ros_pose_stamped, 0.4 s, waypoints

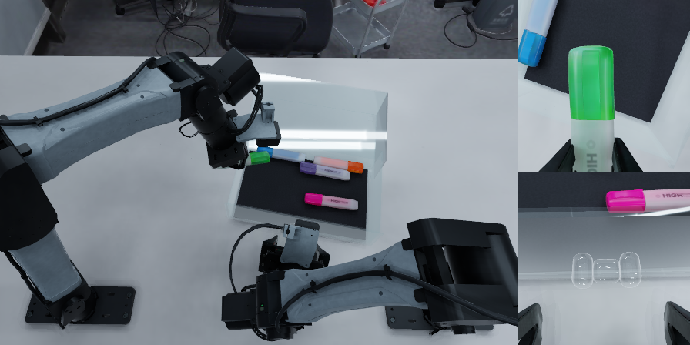R 115 -72 44, 77 -16 -62, -19 -98 1, 79. L 263 46 135, 4 -27 -96, -98 -20 1, 24. Camera -80 3 712, 48 0 -88, 1 -100 1
right_pose: {position: {x: 0.1149, y: -0.0717, z: 0.0441}, orientation: {x: 0.896, y: -0.084, z: 0.434, w: 0.047}}
right_gripper: {position: 0.0787}
left_pose: {position: {x: 0.2627, y: 0.0457, z: 0.1346}, orientation: {x: 0.769, y: -0.624, z: 0.104, w: 0.093}}
left_gripper: {position: 0.0240}

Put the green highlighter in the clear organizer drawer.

right_pose: {position: {x: 0.1150, y: -0.0717, z: 0.0432}, orientation: {x: 0.896, y: -0.086, z: 0.433, w: 0.043}}
right_gripper: {position: 0.0799}
left_pose: {position: {x: 0.2337, y: -0.0248, z: 0.0946}, orientation: {x: 0.631, y: -0.758, z: 0.104, w: 0.127}}
left_gripper: {position: 0.0000}
